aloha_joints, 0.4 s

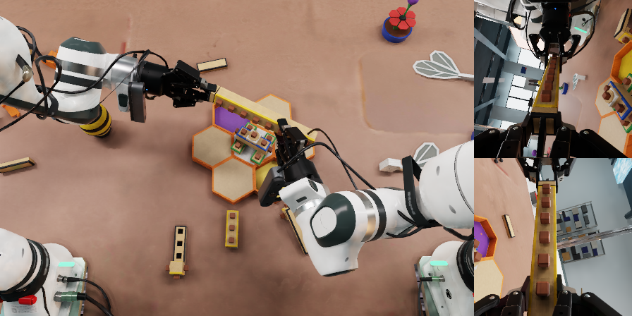R joints 66 6 13 -149 -110 107 80, 301 -74 219, 95 27 -15, 21 -20 96, 32. L joints -11 15 -13 -135 -94 105 -135, 387 92 237, -20 -97 -13, -23 18 -96, 31. Camera -89 19 1042, 36 1 -93, 0 -100 -2
[-0.191, 0.256, -0.219, -2.348, -1.648, 1.835, -2.364, 0.35, 1.155, 0.106, 0.233, -2.592, -1.922, 1.859, 1.402, 0.37]

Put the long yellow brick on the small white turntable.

[-0.190, 0.225, -0.227, -2.376, -1.629, 1.829, -2.372, 0.00, 1.148, 0.101, 0.226, -2.615, -1.930, 1.847, 1.414, 0.00]
